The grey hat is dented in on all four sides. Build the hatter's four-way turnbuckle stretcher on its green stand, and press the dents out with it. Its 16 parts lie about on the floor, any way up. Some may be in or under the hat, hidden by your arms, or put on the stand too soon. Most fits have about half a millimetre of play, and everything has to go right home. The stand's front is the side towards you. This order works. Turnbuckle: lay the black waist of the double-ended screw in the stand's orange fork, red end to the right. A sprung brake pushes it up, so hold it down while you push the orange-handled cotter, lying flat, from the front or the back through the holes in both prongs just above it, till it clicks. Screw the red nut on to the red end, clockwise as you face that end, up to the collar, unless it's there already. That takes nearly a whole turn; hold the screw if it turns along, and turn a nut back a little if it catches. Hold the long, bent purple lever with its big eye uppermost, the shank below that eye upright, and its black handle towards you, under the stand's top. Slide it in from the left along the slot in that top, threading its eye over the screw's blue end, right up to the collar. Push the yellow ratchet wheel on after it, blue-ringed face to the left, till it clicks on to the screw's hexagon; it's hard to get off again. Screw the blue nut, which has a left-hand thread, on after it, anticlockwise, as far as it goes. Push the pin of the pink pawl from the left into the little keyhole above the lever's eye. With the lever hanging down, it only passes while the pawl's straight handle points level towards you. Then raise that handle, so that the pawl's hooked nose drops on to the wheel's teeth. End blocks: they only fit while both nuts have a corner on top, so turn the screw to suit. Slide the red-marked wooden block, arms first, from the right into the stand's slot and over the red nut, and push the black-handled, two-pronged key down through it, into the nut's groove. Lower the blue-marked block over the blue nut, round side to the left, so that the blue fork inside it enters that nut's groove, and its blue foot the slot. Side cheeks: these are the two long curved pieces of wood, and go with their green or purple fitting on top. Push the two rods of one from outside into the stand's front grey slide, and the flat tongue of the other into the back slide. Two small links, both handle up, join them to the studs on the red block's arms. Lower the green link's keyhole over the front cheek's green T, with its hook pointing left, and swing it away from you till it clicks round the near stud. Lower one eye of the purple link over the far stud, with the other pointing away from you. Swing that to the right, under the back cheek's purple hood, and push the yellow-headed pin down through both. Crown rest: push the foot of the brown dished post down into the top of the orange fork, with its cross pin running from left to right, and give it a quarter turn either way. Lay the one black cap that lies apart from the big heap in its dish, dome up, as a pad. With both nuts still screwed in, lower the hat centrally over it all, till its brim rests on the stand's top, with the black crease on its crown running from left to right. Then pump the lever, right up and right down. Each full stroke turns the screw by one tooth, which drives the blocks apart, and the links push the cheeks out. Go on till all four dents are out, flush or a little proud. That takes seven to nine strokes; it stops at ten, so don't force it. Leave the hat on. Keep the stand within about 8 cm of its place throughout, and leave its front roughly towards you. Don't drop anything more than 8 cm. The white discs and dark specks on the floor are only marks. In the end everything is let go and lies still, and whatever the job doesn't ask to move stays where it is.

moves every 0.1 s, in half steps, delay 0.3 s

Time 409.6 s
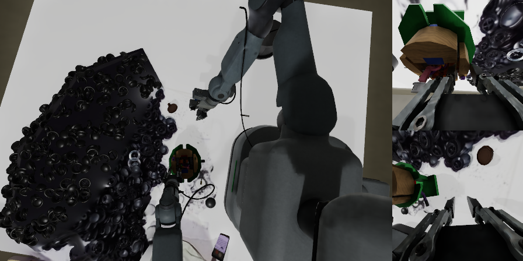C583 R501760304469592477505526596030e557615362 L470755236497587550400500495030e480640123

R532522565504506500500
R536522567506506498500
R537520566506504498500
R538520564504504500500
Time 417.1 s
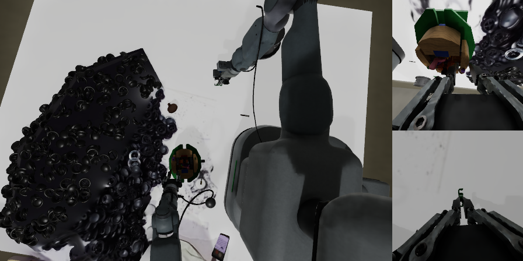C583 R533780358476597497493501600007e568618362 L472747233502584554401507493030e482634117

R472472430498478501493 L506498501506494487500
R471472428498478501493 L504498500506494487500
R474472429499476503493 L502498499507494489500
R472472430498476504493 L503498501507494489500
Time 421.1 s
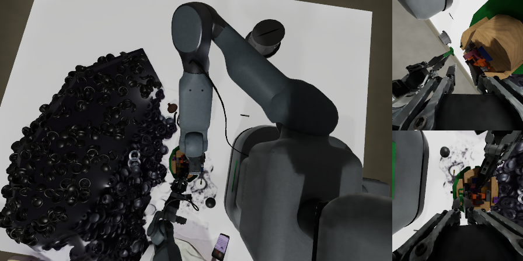C583 R499738242502596474400501495007e500610333 L486740237532537588440579488030e491648114

R499514498500498500493e479480466 L500500500
R499508498e474468459
R494502506
R496502505
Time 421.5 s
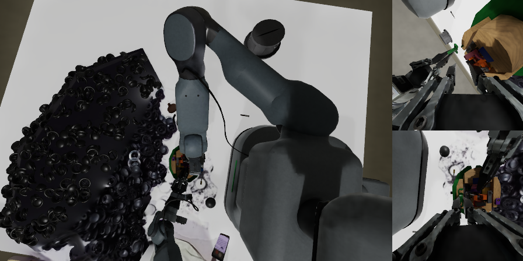C583 R499741241502596474400501495007e495606328 L487740237532534588442581489030e491648114

hold
hold
hold
R499506503501502502493
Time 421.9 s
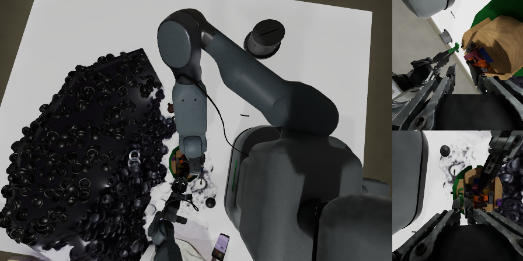C583 R499742242502597474400501494007e492603323 L487740237532534589442581489030e491648114

R499510503502502503493
R505510504e486490474
R506510501e481484467
R498512504
R498512504
R499508503
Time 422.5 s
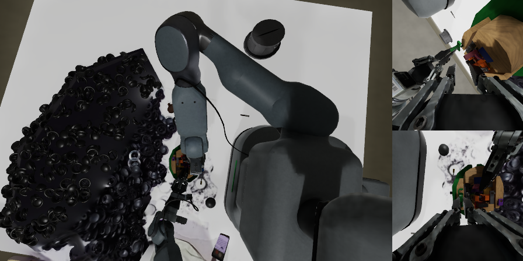C583 R499744242501597475400499495007e491603321 L486740237531534589442581489030e491648114

R500502500e493494485
Re493492485
hold
hold
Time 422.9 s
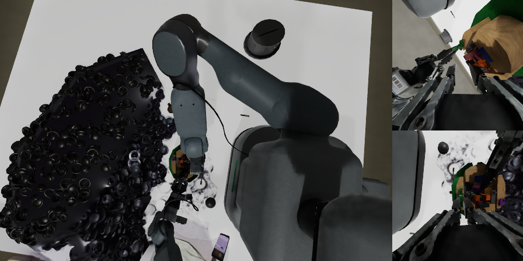C583 R499745242501597475400499495007e490603319 L486740237531534589442581489030e491648114

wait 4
R500500500501502502493
R498500501
R503502498
R505506497e491496482
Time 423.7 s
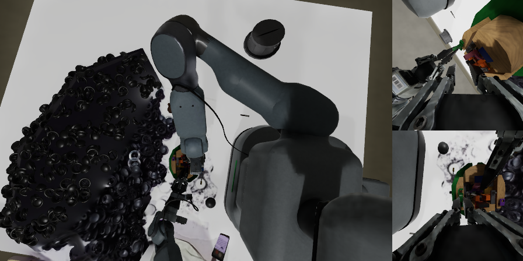C583 R498745242500597475400499495007e489601317 L486740237531534589442581489030e491648114

R505510497e490498480
R499510503
R499510503
R500508504
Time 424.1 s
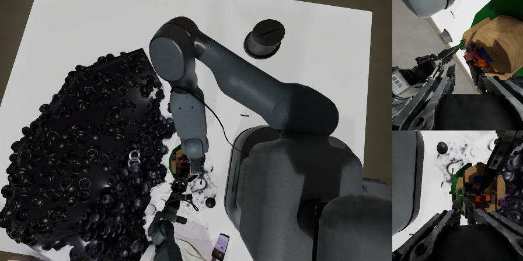C583 R498746242500597475400498496007e488601316 L486740237531534589442581489030e491648114

R500506504
R500506504
R500506504
R500506504
R500506504
R500506504
R500506504
R500506504
R500506504
R500506504
R500506504
R502504506
R503502508
R503502508
R504502510
R504502507
R505502504
R503502501
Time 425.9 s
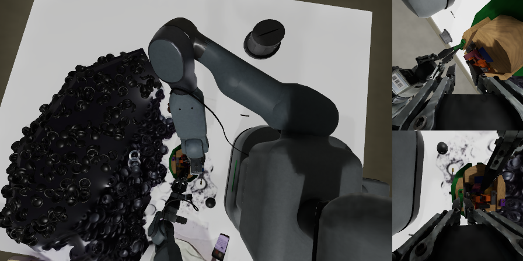C583 R498746242499597475400498496007e488601315 L486740237531534589442581489030e491648114

hold
R502502499
R500502500
R499502503
R500502504
R503502505
R506500506
R505500504
R504502500
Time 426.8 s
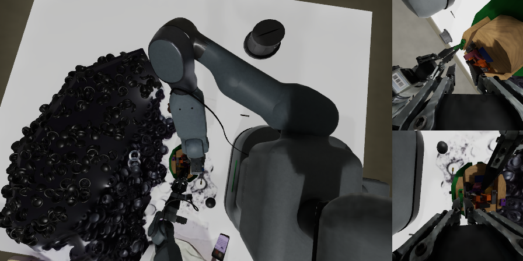C583 R498746242499597475400498496007e488601315 L486740237531534589442581489030e491648114

R502502499
R499502498
R496502500
R497500502
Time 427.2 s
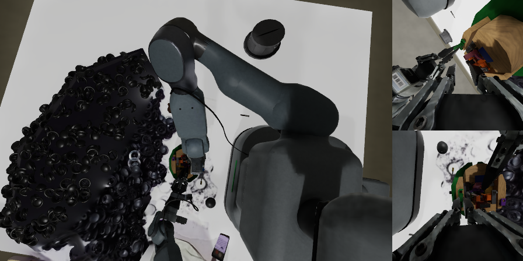C583 R499746242499597475400498496007e488601315 L486740237531534589442581489030e491648114

R499500506
R500500507
R500500504
R502502503
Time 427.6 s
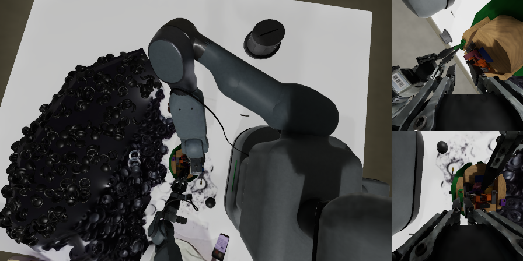C583 R498746242500597475400498496007e488601315 L486740237531534589442581489030e491648114

R502504503
R502506503
R502506503
R502504503
R502502503
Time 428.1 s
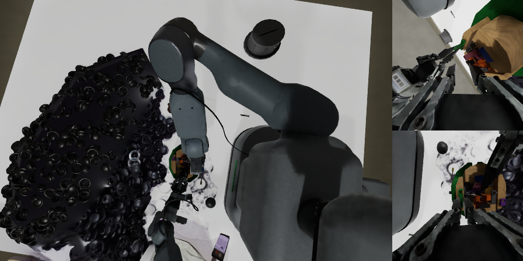C583 R498746242499597475400498496007e488601315 L486740237531534589442581489030e491648114

R502502503
R502502503
R502502503
R502502503
hold
hold
R501504502
R501506502
R501506502
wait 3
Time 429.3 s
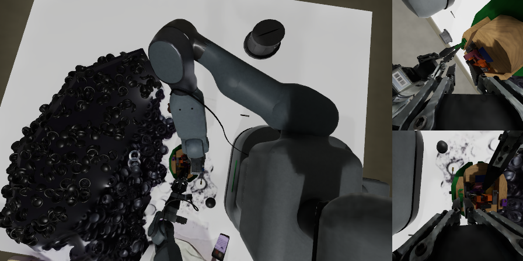C583 R499747242499597475400498496007e488602315 L486740237531534589442581489030e491648114

R498502501494500499493
R500504500488500500493
R500504500491502501493
hold
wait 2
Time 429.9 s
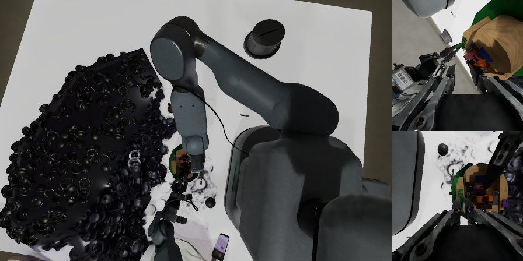C583 R499748242499596471400498496007e489603317 L486740237531534589442581489030e491648114

R497500499500510500493
R497500499500520500493
R494500499500524500493
R493498500500524500493
R493498500501524502493
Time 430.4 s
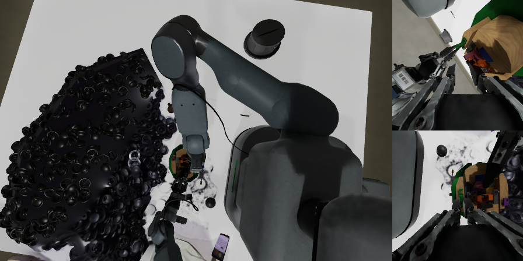C583 R499748242498596470400498501007e490604319 L486740237531534589442581489030e491648114

R494500499501524502493
R496500500498524501493
R494498502498524501493
R494498502500526500493e504512507
